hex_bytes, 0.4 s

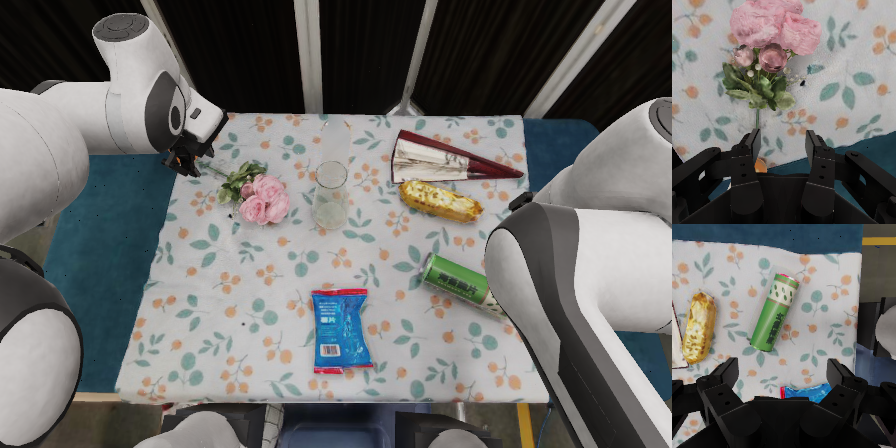R 270 549 161, 2 100 -1, -6 -1 -100, 85. L -279 681 414, -2 100 0, -42 -1 -91, 45. Camera 854, 0 93 37, 100 -1 0

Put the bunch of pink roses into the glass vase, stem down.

80080080080080080000073D6F79708058078A3787
